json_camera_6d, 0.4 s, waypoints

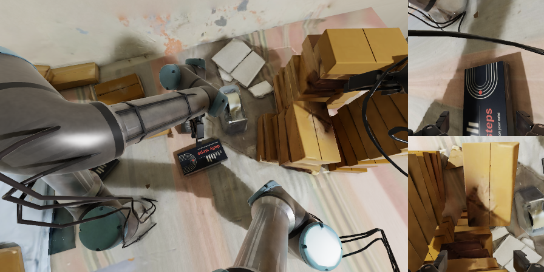R 394 -114 426, 3 -7 100, -100 -7 3, 87. L -33 26 733, -1 93 38, -26 -37 89, 87. Camera 761, -3 -37 -93
{"right": {"position": [0.394, -0.114, 0.426], "rotation": [-0.068, 0.995, 0.076, -0.997, -0.071, 0.027], "gripper": 0.087}, "left": {"position": [-0.033, 0.026, 0.733], "rotation": [-0.966, 0.092, -0.243, -0.259, -0.365, 0.894], "gripper": 0.087}}

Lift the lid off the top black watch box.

{"right": {"position": [0.394, -0.114, 0.426], "rotation": [-0.068, 0.995, 0.076, -0.997, -0.071, 0.027], "gripper": 0.087}, "left": {"position": [-0.033, 0.027, 0.740], "rotation": [-0.903, 0.191, -0.385, -0.430, -0.377, 0.821], "gripper": 0.088}}
